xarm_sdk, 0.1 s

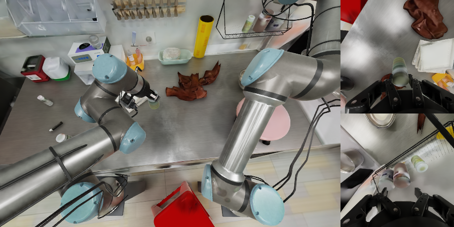R 920 -540 332, 46 -28 -84, 48 87 -2, 87. L 430 99 202, 33 -24 -91, 59 81 1, 50. Camera 77 10 746, 43 1 -90, 1 -100 0
right.set_servo_cartesian([920.4, -539.5, 332.0, -178.7, 32.6, 151.7])
right.set_gripper_position(849)
left.set_servo_cartesian([430.3, 98.7, 202.0, 179.6, 24.3, 143.5])
left.set_gripper_position(487)

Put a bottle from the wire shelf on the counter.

right.set_servo_cartesian([920.3, -539.5, 332.0, -178.8, 32.7, 151.7])
right.set_gripper_position(850)
left.set_servo_cartesian([376.6, 37.1, 196.7, 180.1, 24.5, 132.2])
left.set_gripper_position(98)
